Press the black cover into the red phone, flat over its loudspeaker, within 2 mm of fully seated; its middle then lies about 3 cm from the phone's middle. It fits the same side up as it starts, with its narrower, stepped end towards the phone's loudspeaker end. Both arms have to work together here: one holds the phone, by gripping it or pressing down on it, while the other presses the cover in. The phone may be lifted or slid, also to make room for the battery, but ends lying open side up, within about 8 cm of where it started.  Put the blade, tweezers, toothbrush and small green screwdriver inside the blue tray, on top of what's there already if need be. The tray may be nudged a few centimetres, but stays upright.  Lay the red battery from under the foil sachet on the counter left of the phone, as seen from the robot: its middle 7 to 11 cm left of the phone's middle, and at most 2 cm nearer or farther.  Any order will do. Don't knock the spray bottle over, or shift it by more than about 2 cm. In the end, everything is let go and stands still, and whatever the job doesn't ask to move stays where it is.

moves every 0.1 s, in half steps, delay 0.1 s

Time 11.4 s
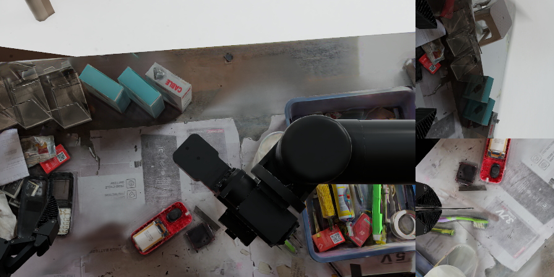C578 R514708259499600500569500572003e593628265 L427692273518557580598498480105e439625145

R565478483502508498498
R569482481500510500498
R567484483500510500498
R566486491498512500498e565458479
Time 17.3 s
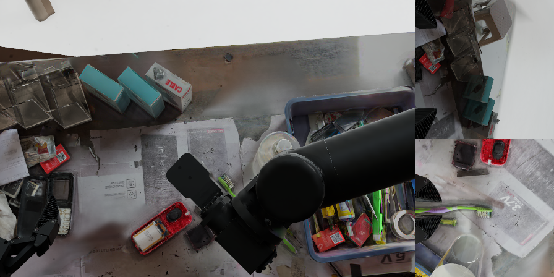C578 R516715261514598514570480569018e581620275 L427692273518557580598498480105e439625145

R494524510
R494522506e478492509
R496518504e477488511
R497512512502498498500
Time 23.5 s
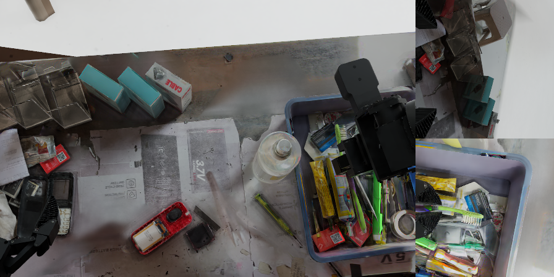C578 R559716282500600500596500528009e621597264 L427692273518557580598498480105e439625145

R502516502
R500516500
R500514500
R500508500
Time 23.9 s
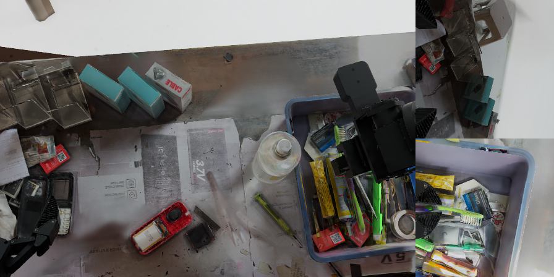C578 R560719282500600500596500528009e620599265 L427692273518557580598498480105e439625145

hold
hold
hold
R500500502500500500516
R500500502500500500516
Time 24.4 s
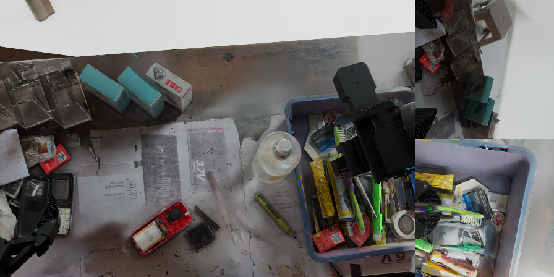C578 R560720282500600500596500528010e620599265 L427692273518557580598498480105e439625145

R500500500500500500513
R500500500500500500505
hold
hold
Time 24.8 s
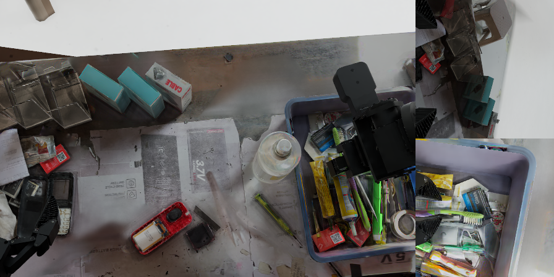C578 R560720282500600500596500528023e620599265 L427692273518557580598498480105e439625145

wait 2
R491460486
R481420469
R460426466504492498495
R447454468506484494495
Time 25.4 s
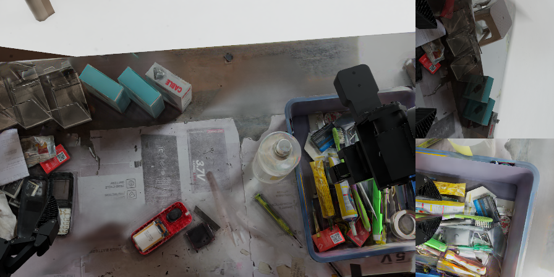C578 R557710277502600501595498530022e621597264 L427692273518557580598498480105e439625145

R444468461504482492500
R440480461504482492500
R436492457504482494500e453536528
R434496455502484494500e447540528
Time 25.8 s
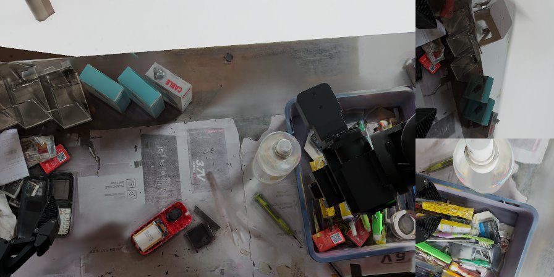C578 R547706271508600505591491540019e615598269 L427692273518557580598498480105e439625145

R434502457502482494500
R434506459504480492500
R446508465504482492500
R459528474504478490500
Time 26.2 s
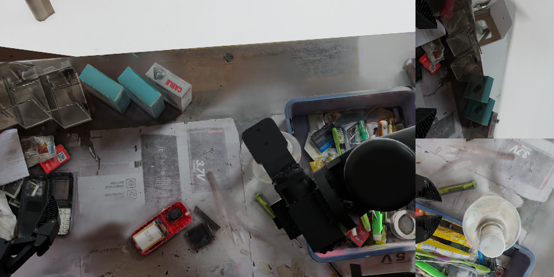C578 R533706262512599510584484552019e599606276 L427692273518557580598498480105e439625145

R469542483507476486500e409516528
R483532487504484490500e429500525
R494530498502492496500
R502534506502496496500
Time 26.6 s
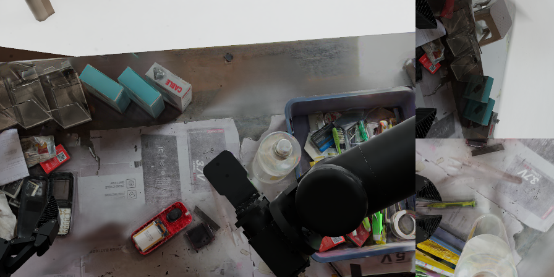C578 R528713260516598514576478561019e587609279 L427692273518557580598498480105e439625145

R500532502
R498528498
R500522498500498498500e478498505
R500518498e478494507
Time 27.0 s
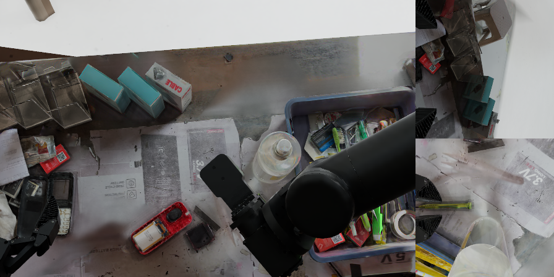C578 R528719260518597515575477562019e584611279 L427692273518557580598498480105e439625145

R500514504
R502514504502498498500
R500514502
R500514498
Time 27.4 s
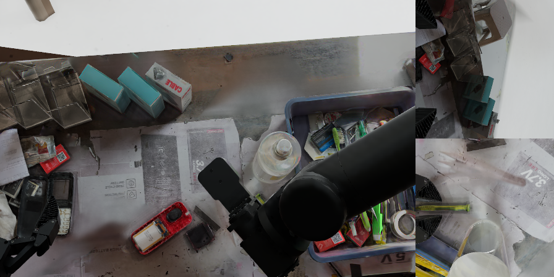C578 R528722260518597516574475563019e581611280 L427692273518557580598498480105e439625145

R500510500
hold
hold
hold
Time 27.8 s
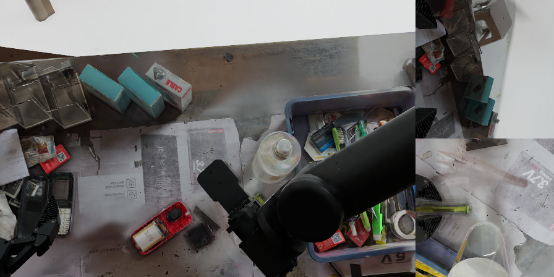C578 R528723260519597516574475563019e580612279 L427692273518557580598498480105e439625145

hold
R502506502
R502512502
R504514502
R504514502
R506514504
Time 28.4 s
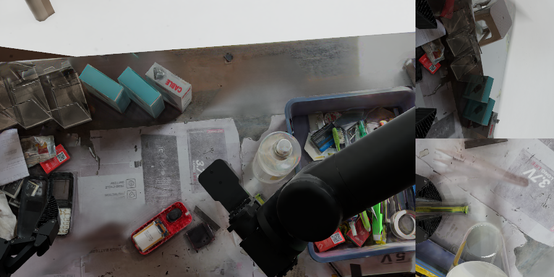C578 R528725260518597516574475563019e580613279 L427692273518557580598498480105e439625145

R504512502
R502506500500500500481
R500502500500500500481
R500500500500500500489
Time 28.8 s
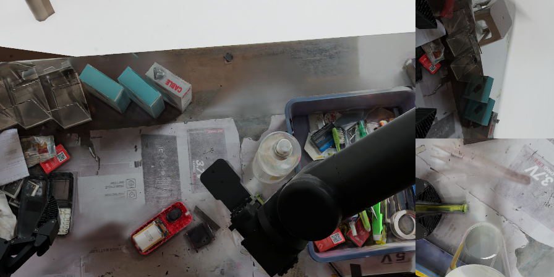C578 R529727261518597516574475563011e579614279 L427692273518557580598498480105e439625145

R500500500500500500490
R500500500500500500490
R500500500500500500490
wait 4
R496470496498502502490 L518510491496510504460
R490440494498506502490 L537518480492518508460
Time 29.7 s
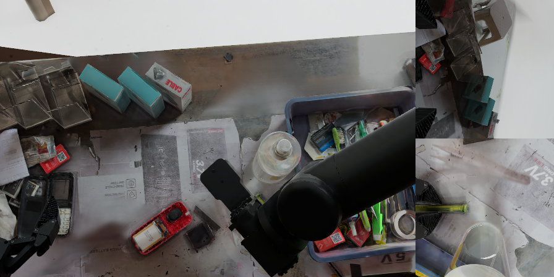C578 R529726260518597516574476563010e580613279 L427692273518557580598498479103e438624145

R486426497500508504490 L547522476490522508463e446470498
R486428497500508506490 L549522476488522505477e440470503
R490426494500508504490 L549524474488524507493
R490426496500508504490 L547522474488524507500
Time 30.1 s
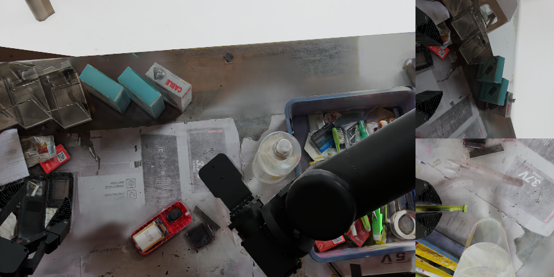C578 R527713259517597514577478559010e584608280 L436697268526564572593502464065e429620146

R508434494498514508490 L553526472488526507500
R528442495496520510490e556446503 L560528469486530509500
R526462497498516506490e534448506 L545520476490520506500
R538480502498518506490 L545518480490520506500
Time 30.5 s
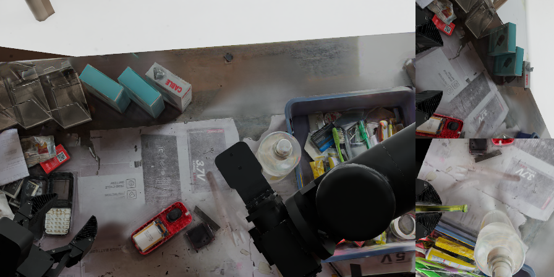C578 R529701257513599510584483551010e593601280 L445702263534572560585503448065e421618148

R556492495493526512490 L555528473488526509500
R548496498498520508490 L545516482492522506500
R548500502496520508490 L545518478490522506500
R556504507493526512490e584474452 L553524472488526509500
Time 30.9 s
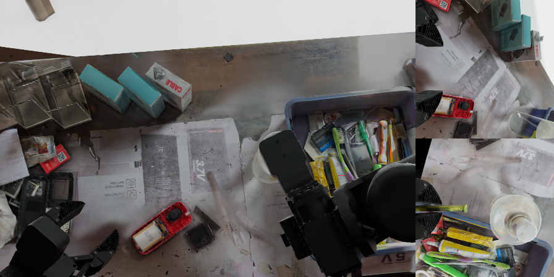C578 R538700256507600505592492538010e607596275 L455707257538579547575503434065e415618154

R550502510498522506490e562478461 L547516480492520506500
R541504526500514504490 L541516486492518504500
R542508544498512506490 L541524482490522508500
R550510552500514502490 L543522484490522508500
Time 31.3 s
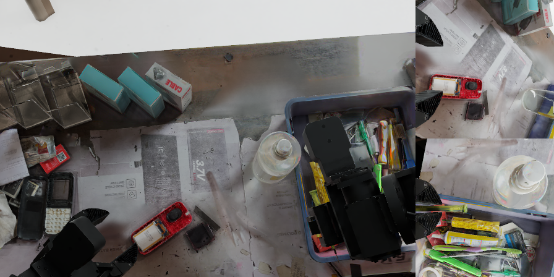C578 R546701259502600502596497528010e617593269 L462711253540584537565502424065e410621160

R538522554500510502490 L542534494494516504500
R530536551498508502490 L540548504498510502500
R528538553500508500490 L534554504498506502500
R519522531e504508494 L522532503
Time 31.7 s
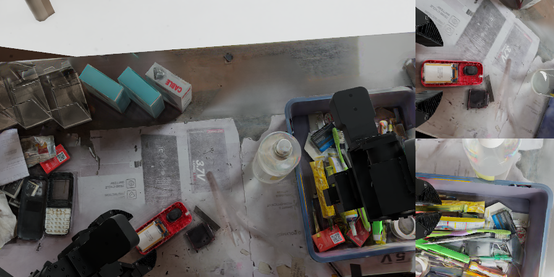C578 R553707269500600501598500521010e621591265 L470719252541587529557501418065e408627168

R508526510e500518496 L510510502
R504532506
R502532504
R500526504
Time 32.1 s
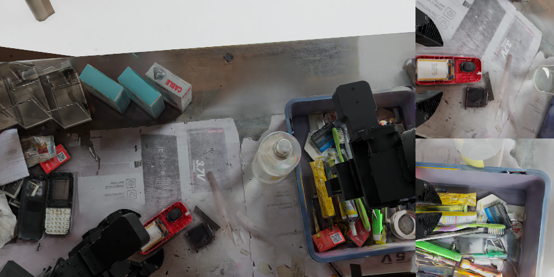C578 R555712272501600501598499520010e621593266 L472722252541587528557500418065e410629170

R502522502
R502518502
R502514502
R500512502
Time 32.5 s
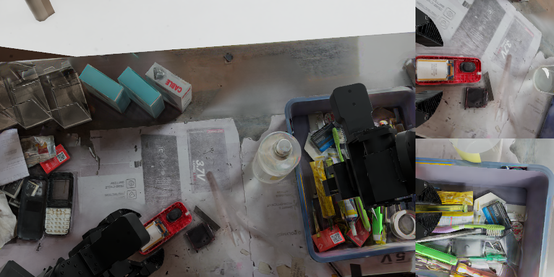C578 R555716273501600501598499520010e619596266 L472722252541587528557500418065e410629170

R502512502
R502512502
R502510502
R500506502
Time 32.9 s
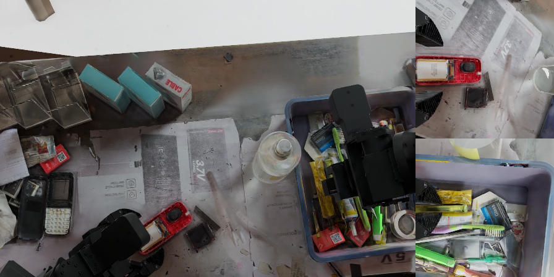C578 R555719273501600501598499520010e618597267 L472722252541587528557500418065e410629170

hold
hold
hold
L500508500
L500512498
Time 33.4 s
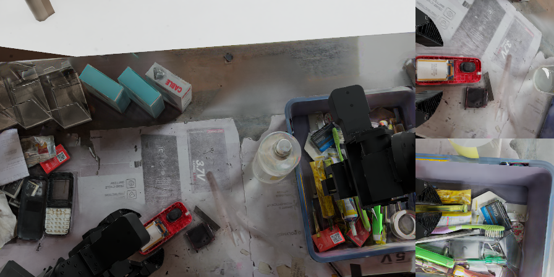C578 R555719273501600501598499520010e618597267 L472722252541587528557500418064e410629170

L502512498
L502512498
L502512498
L502512498
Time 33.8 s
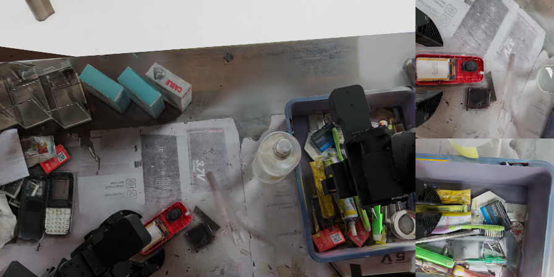C578 R555719273501600501598499520010e618597267 L472725252541587528557500418064e410630170

L502506498
R500500500500502502514 L502502500500500498470
R500500500500502502514 L502500500500500498470
R502500500500500500512 L500500498500500500478
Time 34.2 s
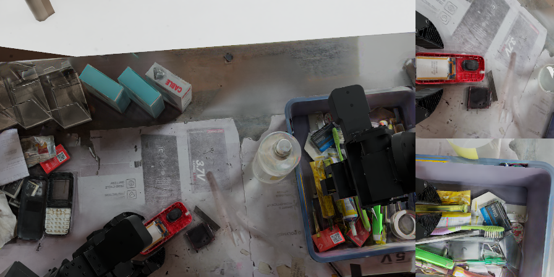C578 R555719273500600501598500520015e618597267 L472726252541587529557500418052e411630170

R500500500500500500505 L500500498500500500490
L500500498500500500490
L500500500500500500490
hold
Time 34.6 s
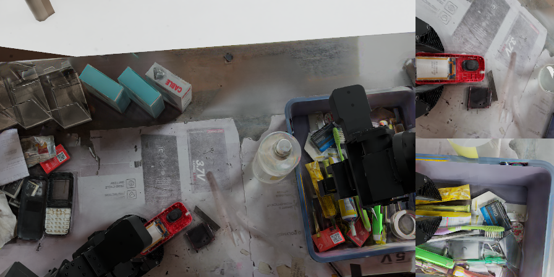C578 R555719273500600501598500520023e618597267 L472726252541587529557500418046e411630170

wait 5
R492472492 L490500502
R485444481 L482500503
R479434481 L478500503
R465446478500490502500 L478500501
R449456474500482500500 L474500501
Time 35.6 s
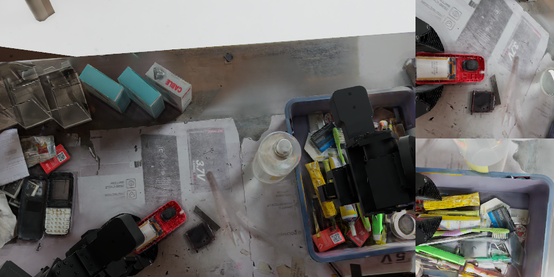C578 R553710269501600500598499520023e620594266 L469726253541586529557500418046e409629170

R451468476500482500500 L478500501
R445482477500480502500e469516523 L488500501
R437492475500478502500e457526528
R433498471500478502500
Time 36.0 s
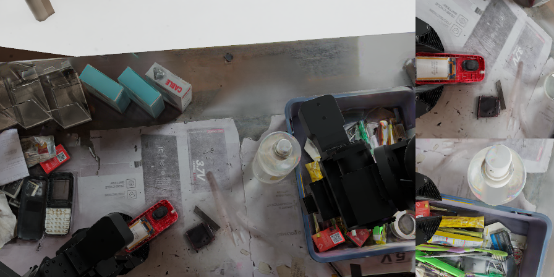C578 R542705265501600500594499533023e614595270 L466726253541587529557501418046e408628170

R435502477500476500500
R431506481500476500500
R433506483500478500500
R433508487500478500500
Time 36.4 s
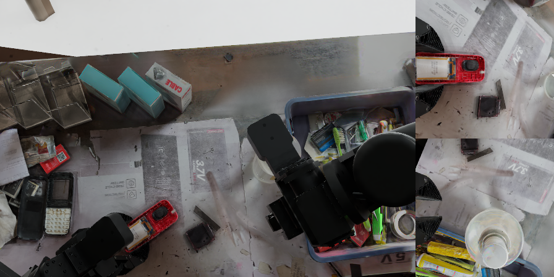C578 R529705260500600501588499548023e601599277 L466726253541587529557500418046e408628170

R430510495500478500500
R432510499500480500500e431524515
R430510503500480500500e433524511
R428514507500480500500
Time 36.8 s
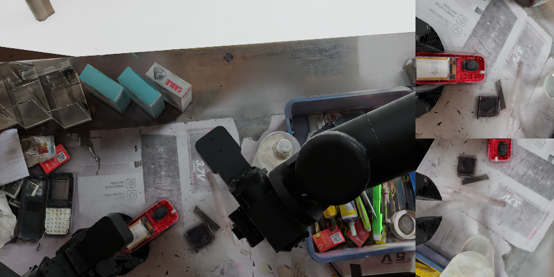C578 R514708259501600500578499562023e585603282 L466726253541587529557500418046e408628170

R430512509500482502500
R437524511500482502500
R443534513500482500500e438532491
R449536514500484498500e447540486
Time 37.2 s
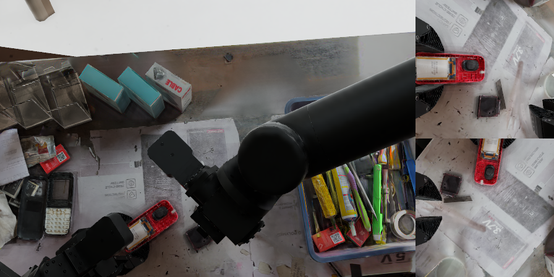C578 R502711261500600501570500571023e573605283 L466726253541587529557500418046e408628170

R466522504498490500500
R478524501
R488530503
R490530502e495538482
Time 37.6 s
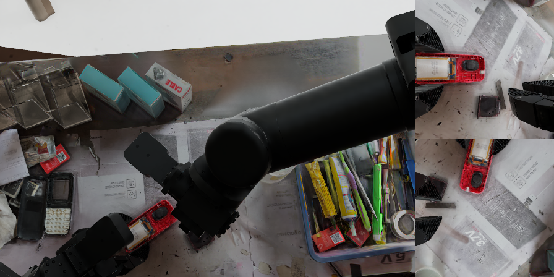C578 R496717263500600500566500575023e566611281 L466726253541587529557500418046e408628170

R492524502e499540480
R492520498
R494516502
R492512500
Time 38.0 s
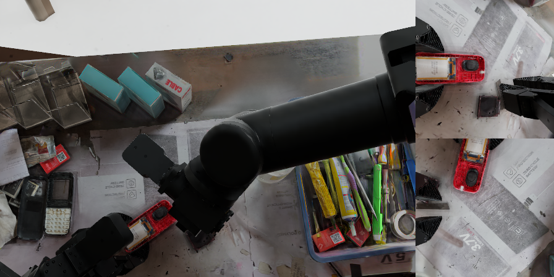C578 R495722264500600500566500575023e565617278 L466726253541587529557500418046e408628170

R494512498e501524486
R496514498e503528482
R496514498
R498508502
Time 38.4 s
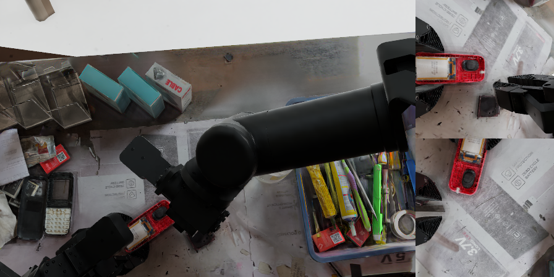C578 R494724264500600500566500575023e564620276 L466726253541587529557500418046e408628170

hold
R496500498e502508494
Re502508494
hold
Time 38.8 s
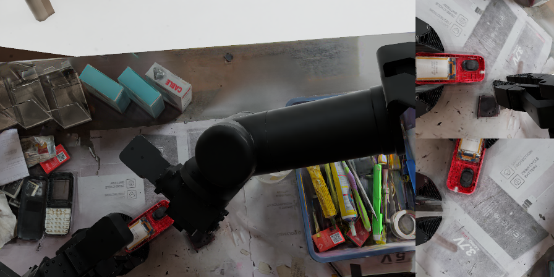C578 R493725264500600500566500575023e564621275 L466726253541587529557500418046e408628170

hold
hold
R502506502
R500510502
R498514498
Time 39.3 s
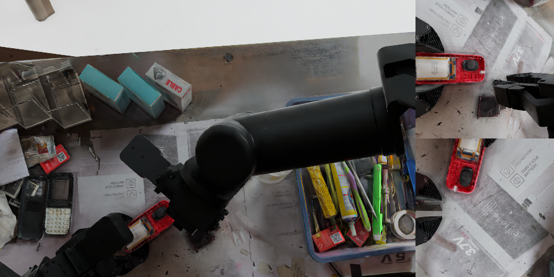C578 R493726265500600500566500575023e564622275 L466726253541587529557500418046e408628170

R496514494e499522484
R498512494e503524484
R496508492
R498508498
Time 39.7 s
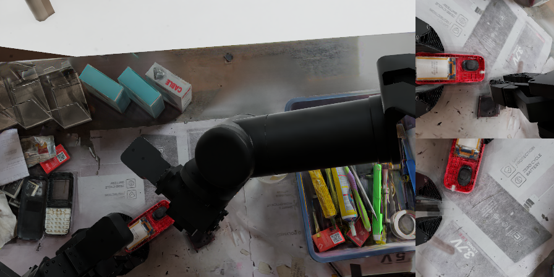C578 R493728264500600500566500575023e564625273 L466726253541587529557500418046e408628170

R498506498
R500500500
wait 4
R500502500
R500502498500500500477
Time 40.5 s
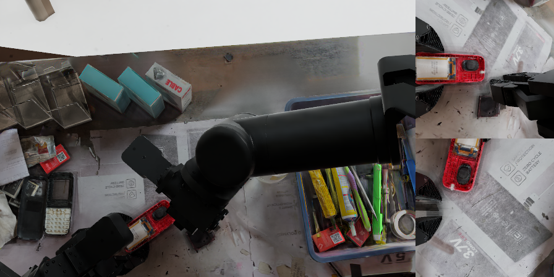C578 R493728264500600500566500575023e564625273 L466726253541587529557500418046e408628170

R498502498500500500477
R500502500500500500485
R500500500500500500491
R500500500500500500491
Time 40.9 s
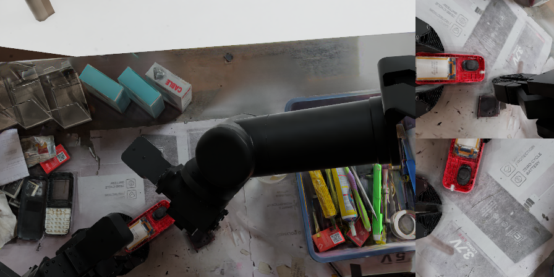C578 R493728264500600500566500575010e564625273 L466726253541587529557500418046e408628170

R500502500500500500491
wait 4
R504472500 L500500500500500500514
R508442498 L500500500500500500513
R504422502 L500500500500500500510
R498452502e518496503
